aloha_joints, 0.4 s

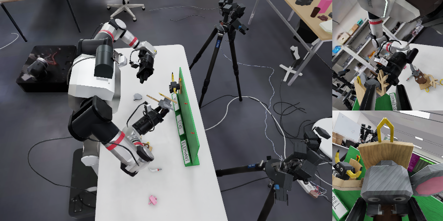R joints -52 -40 101 -105 81 78 2, 306 8 280, 83 55 15, 44 -78 45, 56. L joints -26 78 -45 -93 -10 -83 89, 206 193 350, -21 -98 4, -67 11 -73, 26. Camera 231 -695 1285, 7 57 -82, 99 -13 0
[-0.449, 1.364, -0.789, -1.615, -0.170, -1.451, 1.549, 0.30, -0.905, -0.690, 1.759, -1.840, 1.420, 1.365, 0.036, 0.64]

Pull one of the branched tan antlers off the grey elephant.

[-0.641, 1.342, -0.860, -1.642, -0.323, -1.401, 1.360, 0.29, -0.905, -0.690, 1.759, -1.840, 1.420, 1.365, 0.036, 0.17]
